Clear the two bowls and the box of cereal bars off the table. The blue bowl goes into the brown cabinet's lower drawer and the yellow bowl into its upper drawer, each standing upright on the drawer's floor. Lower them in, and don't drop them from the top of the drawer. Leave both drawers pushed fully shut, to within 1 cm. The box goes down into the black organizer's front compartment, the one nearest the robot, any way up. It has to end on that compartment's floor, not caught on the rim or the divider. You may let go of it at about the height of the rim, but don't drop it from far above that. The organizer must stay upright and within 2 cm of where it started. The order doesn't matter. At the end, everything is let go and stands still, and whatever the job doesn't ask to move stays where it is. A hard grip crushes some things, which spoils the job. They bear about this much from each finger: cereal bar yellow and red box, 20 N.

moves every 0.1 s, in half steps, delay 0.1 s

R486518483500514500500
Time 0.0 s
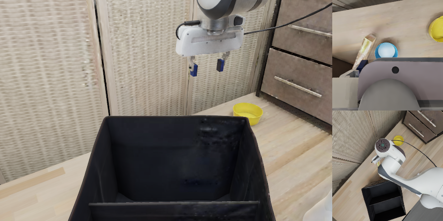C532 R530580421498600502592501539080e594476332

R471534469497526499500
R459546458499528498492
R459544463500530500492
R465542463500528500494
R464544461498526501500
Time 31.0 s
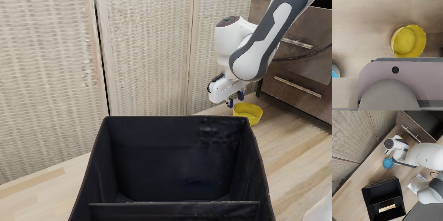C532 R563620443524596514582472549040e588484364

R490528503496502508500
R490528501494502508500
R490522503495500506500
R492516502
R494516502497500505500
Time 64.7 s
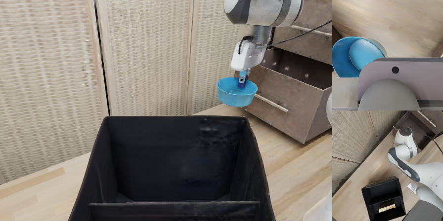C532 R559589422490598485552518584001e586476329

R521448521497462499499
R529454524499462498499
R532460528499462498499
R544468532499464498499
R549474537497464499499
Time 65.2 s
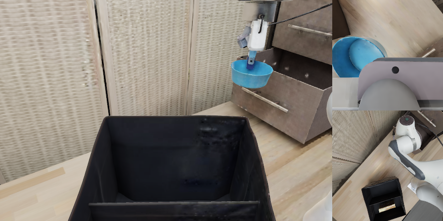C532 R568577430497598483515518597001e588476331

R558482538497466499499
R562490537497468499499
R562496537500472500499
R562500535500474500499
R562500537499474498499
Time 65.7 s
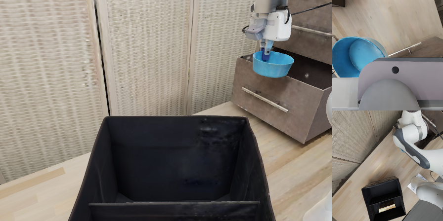C532 R582575439501598482489518598001e591476338

R562500537499474498499
R562500537499474498499
R564498536499474498499
R562500535499474498499
R560500537500474500499
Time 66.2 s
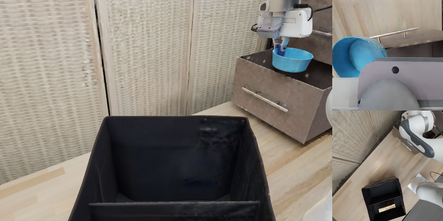C532 R599576449507598483463518591001e596478347

R560514536500476500499
R557528534499478498499
R536552522499486498499
R519562513499492498499
R507566502
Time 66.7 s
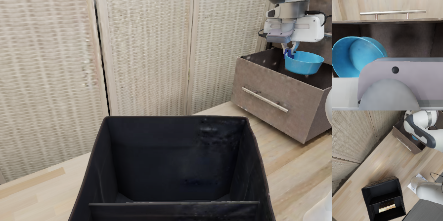C532 R608585455509598484450519585001e599480355

R504566501
R504566501
R504568501
R503568501
R503568501
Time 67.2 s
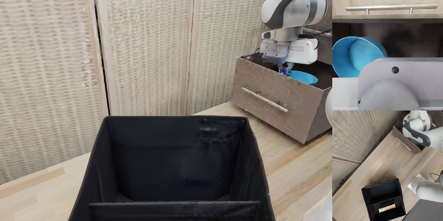C532 R608604455509598484450519585001e602484364

R503568501
R504568501
R504562501
R503552503
R503540503
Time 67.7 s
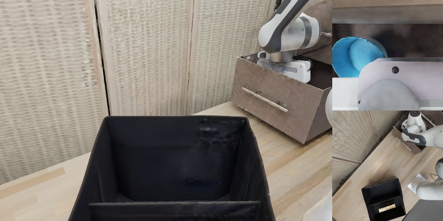C532 R608622455509598484450519585001e604490373

R503532503
R503526501
R504520501
R503516501
R503514503
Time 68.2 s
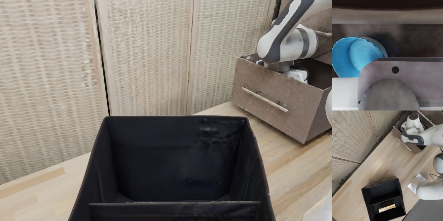C532 R609627455509598484450519585001e605493377

R503514501
R504508501
R504508501
R503510501
R503510501e490504507
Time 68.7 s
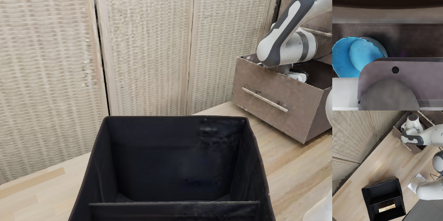C532 R608630455509598484450519585001e605494379

R503504503
hold
hold
R504500499
hold
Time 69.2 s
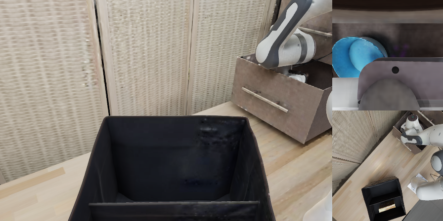C532 R609631455509598484450519585001e604494379

hold
R502498499500500500525
R502496499500500500525
R502496499500500500516
hold
hold
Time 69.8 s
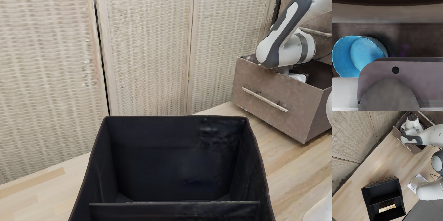C532 R609631455509598484450519585025e604493377

hold
R497462505
R495426510
R492390509501500497500
R494386500503500497500
R496390495505500496496
R498390494505500496500
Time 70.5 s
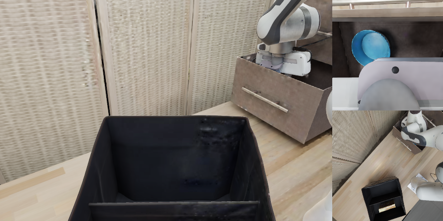C532 R608602457512598487451517585023e600484363

R496388493505500494495
R493388492504500492500
R477418482507498489500
R462452472513498488500
R450490461516498484500
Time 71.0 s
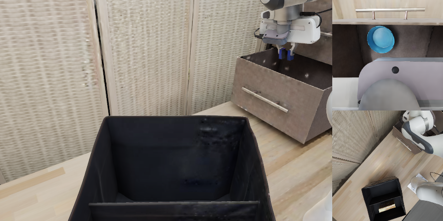C532 R602580452520598495451514586019e595478346

R449500458516500484500
R449504459515500482500
R448504462517498482500
R454518462522498478495
R459532463526498475495
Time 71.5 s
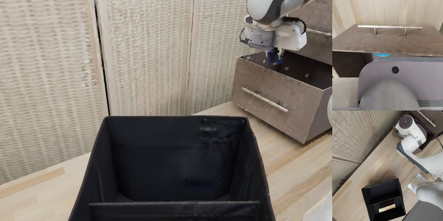C532 R589581443534593509451510587017e591476335

R478550476529496472500
R494556489529496472500
R514556504526498475500
R518554511522498478500
R528532523515498487500
